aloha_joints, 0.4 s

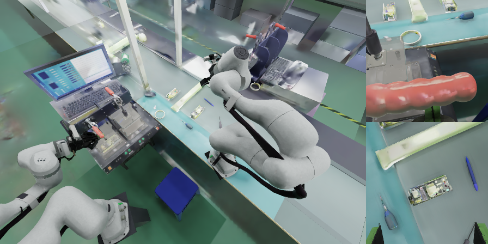R joints -3 -64 -8 -161 -4 125 -6, 346 -442 378, 48 1 -88, 0 -100 -2, 87. L joints -56 -63 79 -165 -7 145 98, 373 265 236, 18 -89 -41, -98 -19 -1, 0. Camera -204 11 1035, 47 -24 -85, -45 -89 0
[-0.976, -1.098, 1.377, -2.888, -0.128, 2.531, 1.704, 0.00, -0.055, -1.112, -0.147, -2.811, -0.066, 2.190, -0.104, 1.00]

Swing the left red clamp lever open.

[-0.930, -1.125, 1.287, -2.927, -0.150, 2.523, 1.629, 0.00, -0.055, -1.112, -0.147, -2.811, -0.066, 2.190, -0.104, 1.00]
